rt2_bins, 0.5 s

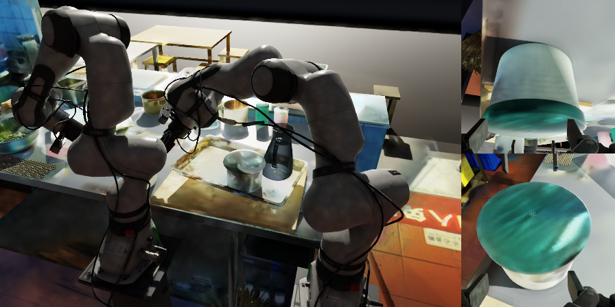R 350 399 141, -25 65 -72, 94 35 -1, 89. L 283 578 150, 26 -70 -67, 94 35 -1, 89. Camera -651 -212 865, 80 25 -54, 29 -96 0

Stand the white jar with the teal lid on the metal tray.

0 126 140 90 128 127 132 0 131 118 88 127 129 133 0
